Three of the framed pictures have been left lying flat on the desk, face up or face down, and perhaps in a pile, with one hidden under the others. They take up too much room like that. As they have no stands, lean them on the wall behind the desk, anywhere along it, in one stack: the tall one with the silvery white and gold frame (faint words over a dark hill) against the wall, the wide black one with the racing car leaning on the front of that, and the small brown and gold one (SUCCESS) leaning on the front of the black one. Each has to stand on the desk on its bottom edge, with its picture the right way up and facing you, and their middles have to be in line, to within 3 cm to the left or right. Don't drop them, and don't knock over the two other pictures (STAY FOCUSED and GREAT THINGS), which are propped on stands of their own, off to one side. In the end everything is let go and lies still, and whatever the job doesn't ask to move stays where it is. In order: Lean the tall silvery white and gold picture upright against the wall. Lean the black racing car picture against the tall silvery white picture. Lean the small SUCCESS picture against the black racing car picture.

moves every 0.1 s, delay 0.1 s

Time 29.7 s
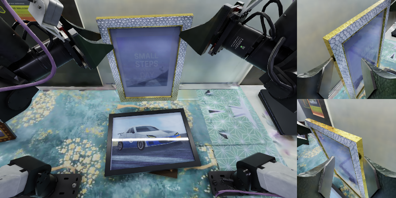C551 R525542345428485568566517573051 L472548344575482563566516426051

R473461502512479505500 L518454506516511494500
R473469502511479504500 L519458505516511494500
R473468499511480505500 L519457503516511494500
R472466491511480505500 L519455497516511494500
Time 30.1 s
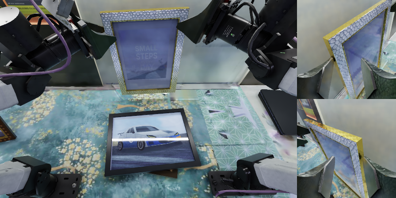C551 R525543359428486568566517573051 L472550355573482566569515429051

R472469482510481505500 L519459489515511494500
R472472476509481505500 L520462483514512495500
R472476474508482504500 L520466480513512495500
R472480474507482504500 L521470480512513495500
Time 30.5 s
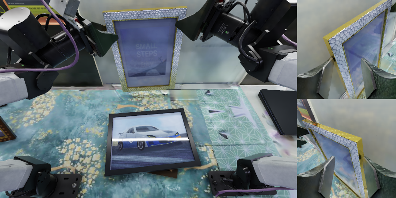C551 R525545364428486568566516573051 L472551360571481567570515430051

R472483474506482503500 L521473480511513496500
R472485474505482503500 L522476479510513496500
R472487475505482503500 L522478479509513497500
R472488475504483503500 L522480479509513497500
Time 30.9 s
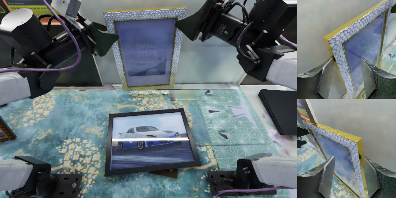C551 R525545365428486568567516573051 L472552361571480568570515431051

R472490475504483503500 L523482479508513497500
R472489474504483503500 L523480478509513497500
R472487473505483503500 L523479477509514497500
R472485473505483503500 L523476477509514497500
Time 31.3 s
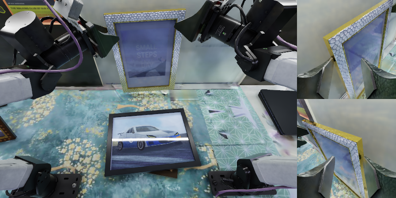C551 R525547366428487569567517573051 L472553362571481568571514431051

R472484472505483503500 L523475476510514496500
R472484472505483503500 L523475476510514496500
R472484472505483503500 L523475476510514496500
R473484472505483503500 L523474476509514497500
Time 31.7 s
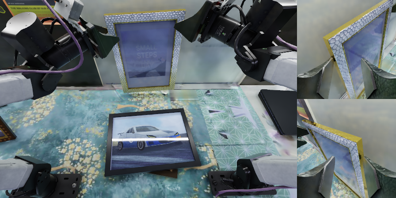C551 R525547366428487569567517573051 L472554362570481568571514431051

R473484472505483503500 L523474476509514497500
R472484472505483503500 L523474476509514497500
R472482474507485504500 L520473479505515497500
R471479477508488504500 L518472481502515498500
R472487477508487504500 L514477486503511495500
R473494477508486504500 L509482490506507494500
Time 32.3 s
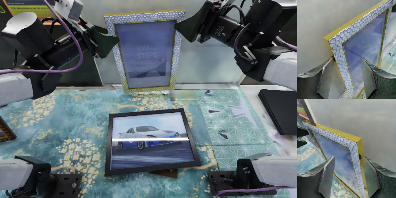C551 R525547366429487569567517572051 L472554362570482569571512431051

R475508480503486503500 L511497491503506495500
R476519482498486502500 L512509492499505496500
R477523484494486502500 L513515494496505496500
R477516483495486502500 L513508494497505496500
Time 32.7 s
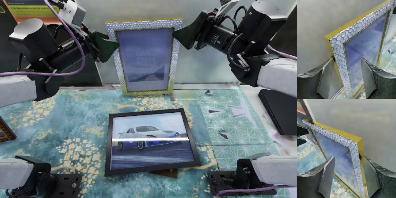C551 R525553367429489569567518572051 L472560363570485570572508431051

R477507491496486502500 L514503501497507497500
R476498496497486503500 L514498506496508498500
R476493498497486503500 L514495508496509498500
R476496498496486502500 L515498507495509499500
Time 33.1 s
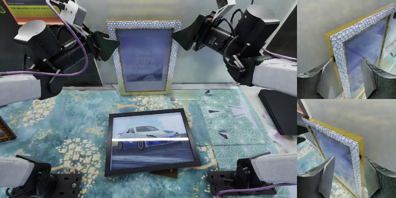C551 R524556370429488569567518572051 L471560367568483572573507432051

R476497495496486502500 L516500504496510500500
R476498494496486502500 L516501502496510501500
R476499492496486502500 L516501500496510501500
R476499489496486502500 L516501497496510501500
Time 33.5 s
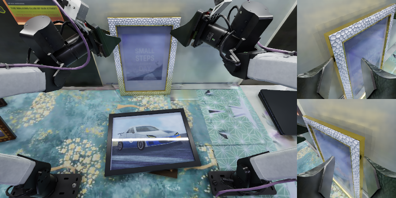C551 R524556375429489569567518572051 L471560372567484572574505433051

R477501487496486502500 L517503495496511501500
R477503487495486501500 L518505494496511502500
R477505488495486501500 L518507494496511503500
R477506488494487500500 L519508493496511503500
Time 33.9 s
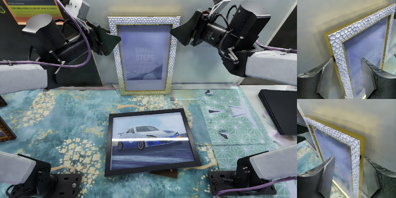C551 R524556377428489569566518572051 L471560374567484572574505432051

R477506486494487501500 L519508491496512503500
R477506485494487501500 L519508490496512503500
R477506484494487501500 L519507489496512503500
R477506484494487501500 L519507489496511503500
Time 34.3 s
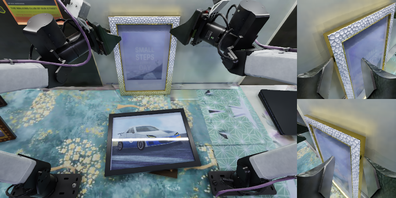C551 R524557378428489569566518573051 L471561374568485572573506432051

R477506484494487501500 L519507489496511503500
R477505484494487501500 L519507489496511502500
R477506484494487501500 L519507489496511502500
R477506484494487501500 L519507489496511502500
R485498490498492501500 L511503494497507501500
R492490496501496502500 L503498499498503501500
R498486498503498502500 L498495500499501500500
R503482499504500503500 L493493501501499500500
R508483495504500503500 L488493497
R511484490504500503500 L485494492
R513495484499500502500 L483499485498499500500
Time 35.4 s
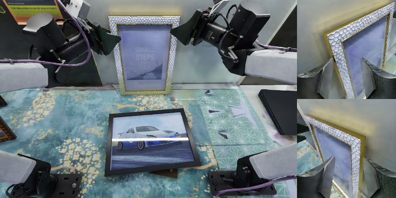C551 R524557377427489568566518573051 L471561374568485572573506432051

R513506477493500501500 L482503478495499500500
R510515474487500500500 L485509475488499499500
R509524476482501499500 L486518477482499498500
R508532480479502499500 L488528481477498498500
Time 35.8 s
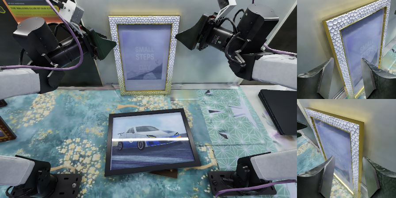C551 R529559374428493569566520572051 L468563370569488572573504431050

R508537483477502498500 L489536483474498498500
R508538485476503498500 L490538483472498498500
R508536485476504498500 L489536483473497498500
R508533485477505498500 L490533482473497498500
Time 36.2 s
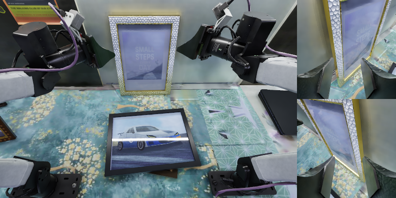C551 R531572369429512569568534565051 L466573365568506573573486433050

R509531486478506497500 L490531480474497497500
R509529487479506497500 L490528480474496497500
R510527488479506497500 L490525479475496497500
R510526488479507496500 L491523478475496497500
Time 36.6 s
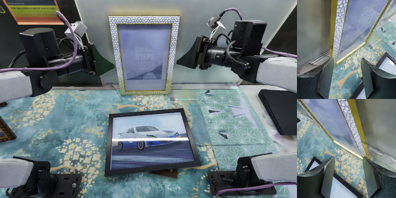C551 R532583365430529565570545555051 L464584361567523570574468440050

R510526489479507496500 L491520479476495497500
R510525488479507495500 L491518478476495497500
R510525487479506495500 L491516479476495497500
R511525485479506495500 L491517479476494498500
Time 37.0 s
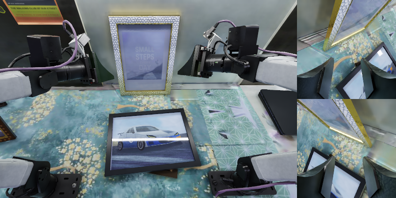C551 R534591360433543560574551545051 L463593356566538565575455451050

R511525484479506495500 L492517478476494498500
R512524482479506494500 L492519477475494498500
R511523481479506494500 L491521476474494498500
R512523479479506494500 L491523474473493499500
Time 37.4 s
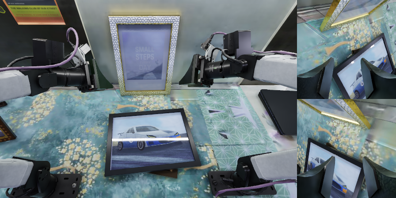C551 R536601355437558551577556532051 L461600349564552557576444466050

R512523478479506493500 L491525471472493499500
R512525476479506493500 L492526468473493499500
R511525476480506493500 L492526469474494499500
R510521479483505494500 L492524471477494500500
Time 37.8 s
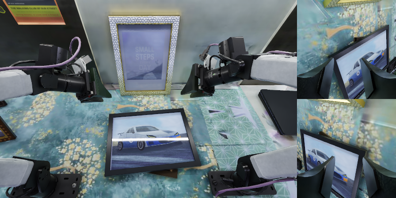C551 R539610347442571538581557517051 L460609341561565546577438487050

R508520480485505495500 L493524472479496500500
R507519480486504496500 L494520474482496500500
R506518481487504496500 L495517478485497500500
R505519481487503497500 L496514480487497500500
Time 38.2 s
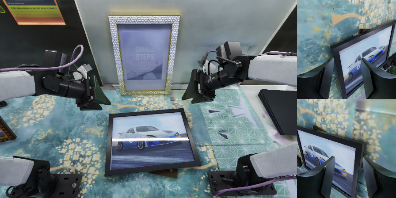C551 R540614343444577532582556511051 L459614336559571537577437498050

R505515483489503497500 L496511484489498500500
R504513485491503498500 L496511485491499501500
R503511487493503498500 L497511485492499501500
R502512488493502499500 L497512485492500501500
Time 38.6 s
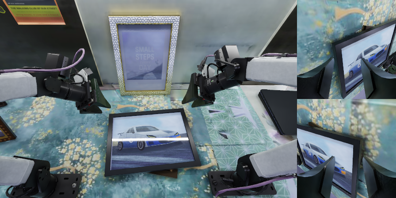C551 R541617341445579528583556508051 L458617334559573534578437502050

R501511490494502499500 L498513485492500501500
R500510492495502499500 L498512487493500501500
R500508493495502500500 L498509488494500501500
R500506495496502500500 L497506490496500501500
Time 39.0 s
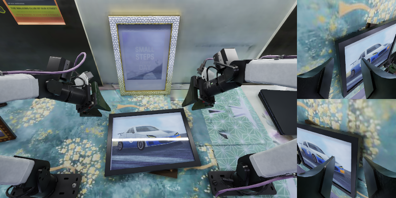C551 R541619339445579525583555506051 L458619332558575532578437504050

R500504496497502500500 L497504492496500500500
R499503496497502500500 L497504492497500500500
R499503496497502500500 L498503493497500500500
R499503496497502500500 L499503492497500500500
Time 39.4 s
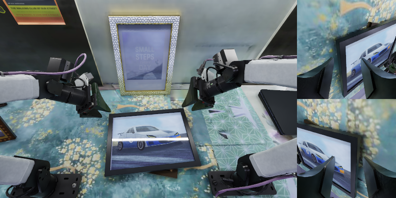C551 R541619339445580525583555506051 L458620332558575531578438505050

R499503496497502500500 L498502494
R499503496497502500500 L498502494
R500503496 L498502494
R500503497 L499502494
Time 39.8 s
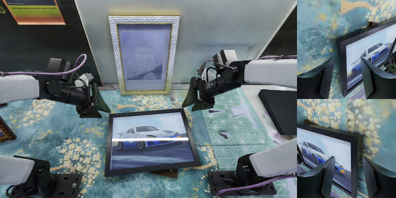C551 R541620338445580524583556504051 L458620331558575531578438505050

R500502499 L498502494
R500501499 L498502494
L498502494
L498502494
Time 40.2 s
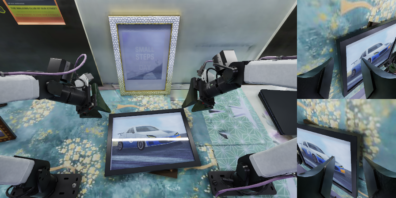C551 R541620338445580524583556503051 L458620331558575530578438505050

L498502494
L499501494
L499501495
L499501495
L499501495
L499501495
L499501495
L498501495
L498501495
L499501495
L499501494
R499505501 L502505495
R497509501500499499500 L504509496498501498500
R496512502 L506511496497501497500
R495513503 L508511496497501497500
R494511504 L508509498
R493509504 L507508500500500499500
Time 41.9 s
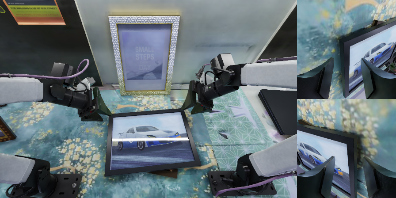C551 R541624337446581522583555502051 L459624330559576527578437507050

R492507504 L505507502
R492505504 L504506503501498501500
R492504503 L504505504
R491503503 L504505503501498502500
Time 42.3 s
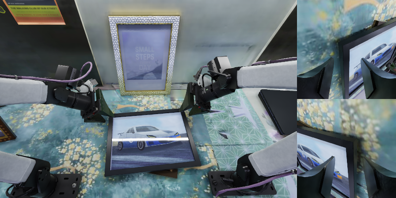C551 R539626338446581522583555502051 L461626330560575527577436506050

R491502502 L503505504500497502500
R491501502 L502505503500497502500
R491500502 L503503504500497502500
R490499501 L503501504501498501500
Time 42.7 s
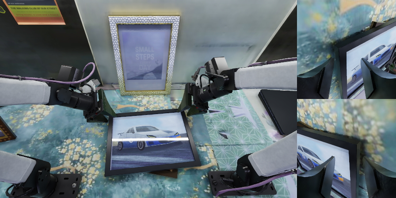C551 R537627338446581523583555503051 L463627330560575528577436506050

R490498501501499502500 L504500504
R490497500501499503500 L504498505501499500500
R489496500501498504500 L505497505501499499500
R489496500501498505500 L506496505
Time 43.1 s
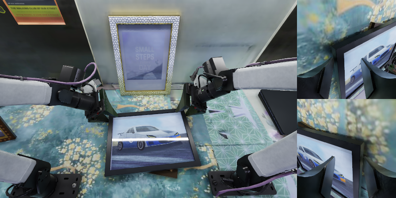C551 R536627337446581523583555502051 L464627330560575528576436506050

R489496500501498505500 L506496504
R489495500501498505500 L506496504
R489496500501497505500 L506496504
R489496500501497505500 L506496504
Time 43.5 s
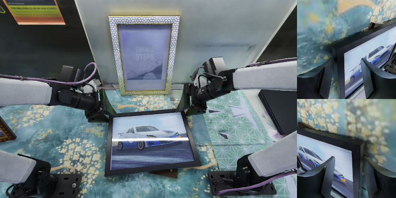C551 R536627337446581523583555502051 L464627330560575528576436507050

R489496500501497505500 L506496504
R489495500501497505500 L506496504
R489496500501497505500 L506496504
R489496500501497504500 L506496504
R480489495499495510500 L513487506504503493500
R470482490498493515500 L521479507506505489500
R469475492500493517500 L522472508508506487500
R468468494503492519500 L523465508511506486500
R468464493505491520500 L524462508513507485500
R468459492507489522500 L524458507514507485500
R469451491512488524500 L524450505519509483500
R471445490516486526500 L524442503522510482500
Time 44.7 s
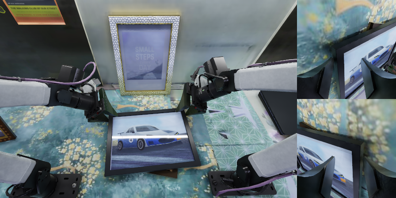C551 R536626337445580525583556503051 L464625330561574530576435506051

R472437488520484528500 L522434500527512481500
R473432486522482528500 L521429498530513480500
R474432483523481527500 L520429494531514481500
R476433480524480526500 L519430491531515482500
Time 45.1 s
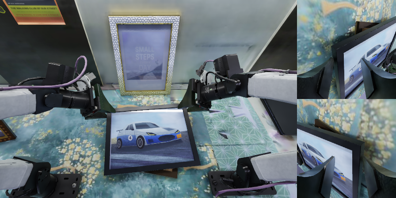C551 R536616336438570535577561516051 L464616329564565541573432493051

R478436477524480524500 L520434488531516484500
R479438476525480522500 L520436485531516486500
R480439474526480520500 L519442483529514490500
R481440473527480518500 L518447481527513493500
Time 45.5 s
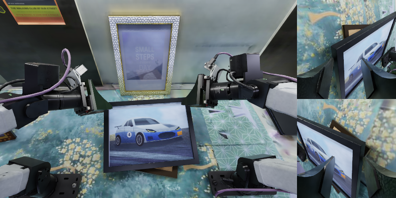C551 R536605333430555545571563533051 L463604327568552552570433475051

R482442472527479516500 L519449480527513495500
R481444470528478515500 L518451479526513496500
R482448468528478513500 L517453478527513496500
R482450466528479512500 L517453477528513496500
